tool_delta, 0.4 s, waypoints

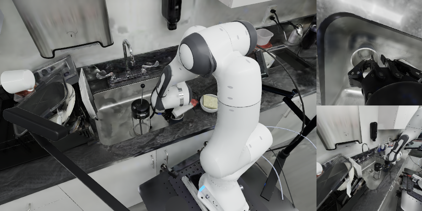R 70 929 719, 0 100 -1, -80 0 -60, 34. Camera 863, 0 75 66, 100 0 0

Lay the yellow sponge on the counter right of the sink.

R504495429500501496499
